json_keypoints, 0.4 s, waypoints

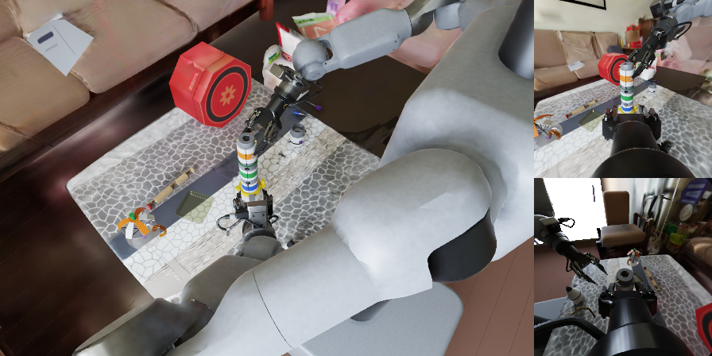R 460 -14 243, 14 75 -64, 98 -20 -2, 56. L 382 63 193, 63 -62 -47, -70 -71 -1, 57. Camera 28 449 992, 36 -46 -82, -79 -62 0
{"right": {"points": [442.9, -104.5, 320.1, 422.4, -6.7, 243.6, 496.9, -21.6, 242.3]}, "left": {"points": [307.0, 137.4, 249.6, 355.2, 36.0, 192.5, 409.1, 90.4, 192.9]}}

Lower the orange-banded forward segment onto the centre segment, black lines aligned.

{"right": {"points": [442.1, -103.4, 306.9, 441.6, -9.7, 229.9, 475.9, -16.6, 229.2]}, "left": {"points": [307.1, 137.7, 249.5, 355.1, 36.1, 192.3, 409.3, 90.7, 192.7]}}
